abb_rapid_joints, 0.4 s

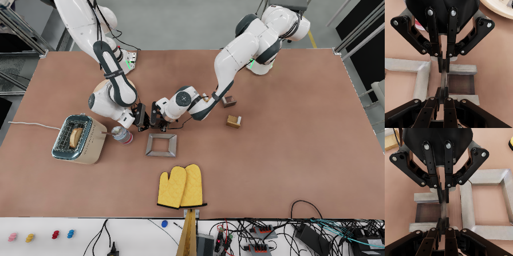R joints 39 21 -16 -129 67 143 -120, 484 -234 66, 0 52 -86, 100 -2 -2, 10. L joints -40 61 -20 -67 -3 147 46, 486 -179 68, -1 -47 -88, -100 1 1, 9. Camera 828 28 931, -35 -1 -94, 0 100 -1
T_ROB_R: MoveAbsJ [38.8,20.8,-15.8,-128.6,66.5,143.0,-120.1], vmax, fine, tool0;
T_ROB_R: g_MoveTo 9.5;
T_ROB_L: MoveAbsJ [-39.8,60.6,-20.0,-67.3,-2.7,146.7,46.1], vmax, fine, tool0;
T_ROB_L: g_MoveTo 9.4;

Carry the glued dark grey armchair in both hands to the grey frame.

T_ROB_R: MoveAbsJ [38.3,22.8,-15.3,-127.9,68.3,143.7,-123.2], vmax, fine, tool0;
T_ROB_R: g_MoveTo 0.3;
T_ROB_L: MoveAbsJ [-40.6,62.6,-19.4,-65.3,-2.0,146.6,45.9], vmax, fine, tool0;
T_ROB_L: g_MoveTo 0.1;
